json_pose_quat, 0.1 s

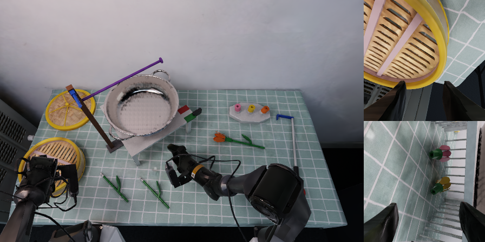R 284 23 79, 67 62 -41, 35 23 91, 60. L 159 436 135, 7 47 -88, -95 -24 -20, 36. Camera -17 -15 849, 50 1 -87, 1 -100 0
{"right": {"position": [0.284, 0.023, 0.079], "rotation": [0.198, 0.364, 0.758, 0.504], "gripper": 0.060}, "left": {"position": [0.159, 0.436, 0.135], "rotation": [0.215, -0.780, 0.576, 0.114], "gripper": 0.036}}

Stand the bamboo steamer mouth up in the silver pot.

{"right": {"position": [0.285, 0.026, 0.083], "rotation": [0.200, 0.360, 0.755, 0.511]}, "left": {"position": [0.154, 0.443, 0.134], "rotation": [0.195, -0.764, 0.596, 0.153]}}
